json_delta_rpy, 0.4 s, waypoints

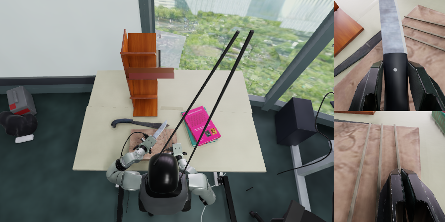R 258 -46 42, 90 23 -38, 25 -97 0, 2. L 266 80 97, 76 -40 -52, -60 -73 -32, 27. Camera -176 2 1170, 51 0 -86, 3 -100 2

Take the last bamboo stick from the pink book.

{"right": {"position": {"x": 0.2, "y": 0.6, "z": 0.2}, "rotation": {"roll": -0.1, "pitch": -0.1, "yaw": 0.1}, "grip": 0.00}, "left": {"position": {"x": -19.3, "y": 0.6, "z": -18.1}, "rotation": {"roll": -7.6, "pitch": 9.4, "yaw": 11.6}, "grip": 0.00}}
